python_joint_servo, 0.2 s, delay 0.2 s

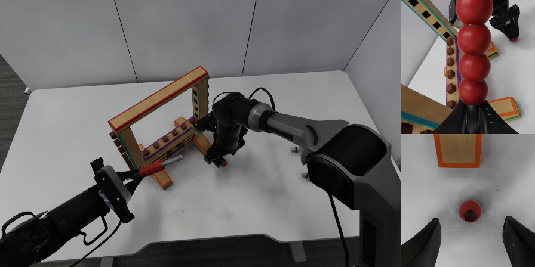R joints 36 123 -88 -1 61 -3, 336 -69 47, 0 0 -100, 62 -78 0, 53. L joints -18 62 -14 50 -21 0, 241 148 166, 67 -56 -48, -73 -41 -54, 10. Camera -3 8 704, 54 -2 -84, -5 -100 -1
right.servo_j([0.624, 2.150, -1.544, -0.024, 1.063, -0.048])
right.gripper.move(0.053)
left.servo_j([-0.311, 1.085, -0.239, 0.867, -0.361, 0.001])
left.gripper.move(0.010)

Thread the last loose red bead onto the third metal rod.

right.servo_j([0.624, 2.211, -1.505, -0.027, 0.966, -0.045])
left.gripper.move(0.000)
